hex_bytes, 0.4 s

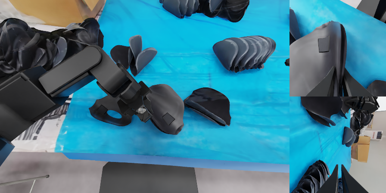R 423 270 272, -88 45 17, -43 -89 13, 6. L 12 394 171, 54 82 -19, -75 36 -55, 13. Base. Camera 451, 0 86 50, 100 0 0

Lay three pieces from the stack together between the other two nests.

800800800800800800EF97F98288007EE7F6809C1C800800800
